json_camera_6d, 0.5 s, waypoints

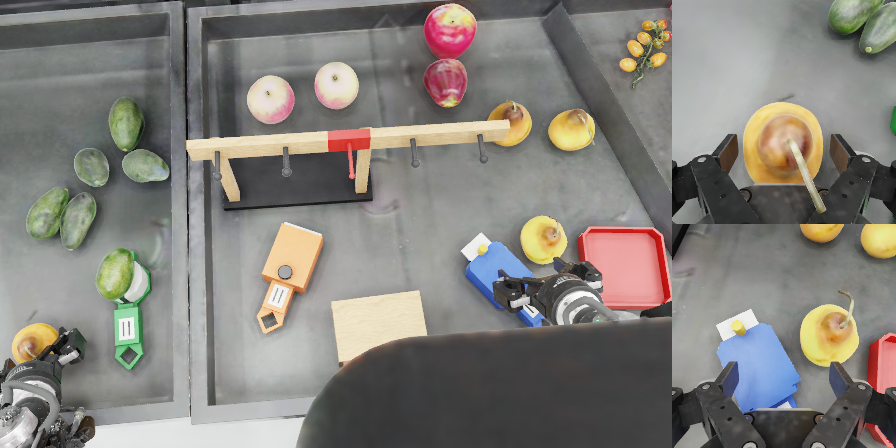R 302 70 1009, -12 -29 95, 97 -21 6, 87. L -471 195 1014, -36 -27 89, 84 -52 18, 87. Camera 1053, 0 -33 -94
{"right": {"position": [0.302, 0.070, 1.009], "rotation": [-0.186, -0.934, -0.305, 0.975, -0.214, 0.063], "gripper": 0.087}, "left": {"position": [-0.471, 0.195, 1.014], "rotation": [-0.411, -0.812, -0.414, 0.837, -0.516, 0.180], "gripper": 0.087}}

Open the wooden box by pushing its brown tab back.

{"right": {"position": [0.259, 0.094, 0.997], "rotation": [-0.493, -0.821, -0.287, 0.822, -0.548, 0.156], "gripper": 0.087}, "left": {"position": [-0.465, 0.200, 0.997], "rotation": [-0.412, -0.812, -0.414, 0.837, -0.517, 0.182], "gripper": 0.087}}
